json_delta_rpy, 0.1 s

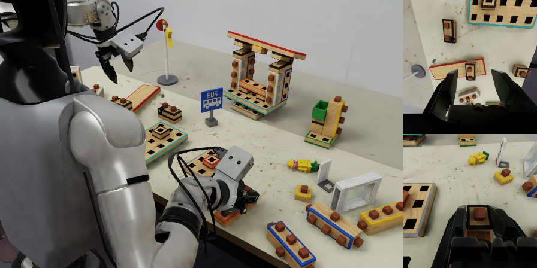R 256 -219 29, 85 -18 -49, -19 -98 3, 31. L 314 186 159, 22 -10 -97, -98 -1 -22, 49. Camera -253 -467 541, 67 49 -55, 59 -81 0

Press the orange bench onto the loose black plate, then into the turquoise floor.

{"right": {"position": {"x": 0.6, "y": 0.2, "z": 2.1}, "rotation": {"roll": -0.3, "pitch": -0.1, "yaw": -0.1}, "grip": 0.00}, "left": {"grip": 0.62}}
